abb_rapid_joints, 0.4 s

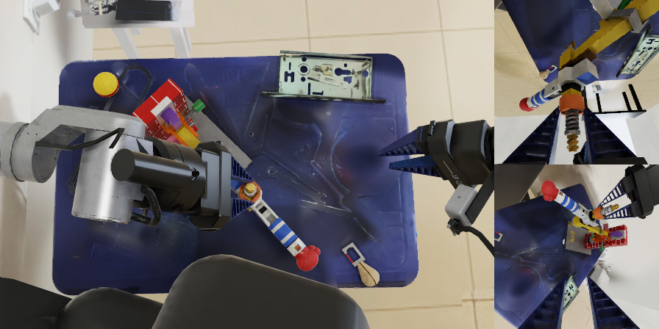R joints -48 -62 30 -83 -119 87 122, 359 -153 292, -25 73 -64, 24 68 69, 32. L joints -47 66 -47 -143 65 63 -100, 262 34 251, 16 -50 -85, 96 28 1, 32. Camera 138 -1 1166, 18 5 -98, 28 -96 0
T_ROB_R: MoveAbsJ [-48.3,-62.4,29.7,-82.8,-118.8,87.4,122.3], vmax, fine, tool0;
T_ROB_R: g_MoveTo 31.9;
T_ROB_L: MoveAbsJ [-47.4,66.2,-47.2,-142.9,65.3,63.1,-100.2], vmax, fine, tool0;
T_ROB_L: g_MoveTo 31.6;

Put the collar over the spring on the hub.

T_ROB_R: g_MoveTo 31.6;
T_ROB_L: MoveAbsJ [-46.2,65.8,-48.1,-142.2,63.9,62.3,-99.6], vmax, fine, tool0;
T_ROB_L: g_MoveTo 0.0;
